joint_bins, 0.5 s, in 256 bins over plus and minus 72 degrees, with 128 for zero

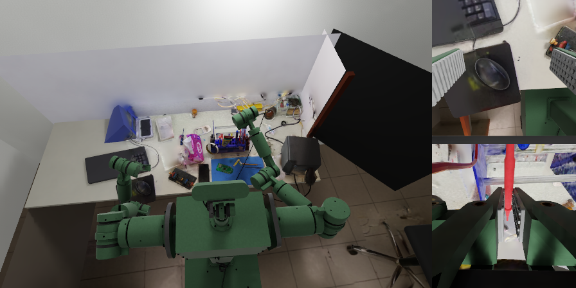R joints 163 -123 89 46 -17 -95 26, 659 -165 239, 46 8 -88, -1 100 9, 8. L joints -109 -87 109 -139 -6 139 -22, 398 432 198, 31 -1 -95, -2 -100 1, 85. Camera -158 12 1395, 50 -1 -86, -6 -100 -2

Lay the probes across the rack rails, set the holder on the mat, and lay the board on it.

126 132 119 123 136 133 133 11 128 128 128 128 128 128 128 255
